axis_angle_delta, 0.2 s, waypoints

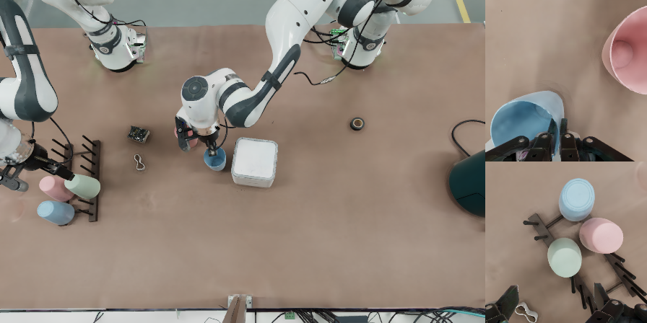R 589 -549 203, 1 3 -100, -42 -91 -3, 84. L 468 -86 95, 4 3 -100, -98 -21 -5, 4. Camera 873 34 1054, -35 -1 -94, 0 100 -2

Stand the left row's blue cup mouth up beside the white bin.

right position: 0.6 -0.4 -0.5; rotation: -0.84 0.54 0.05 2.0; gripper: 8.5
left position: 0.1 -1.8 -0.5; rotation: -0.39 -0.73 -0.56 2.8; gripper: 0.0
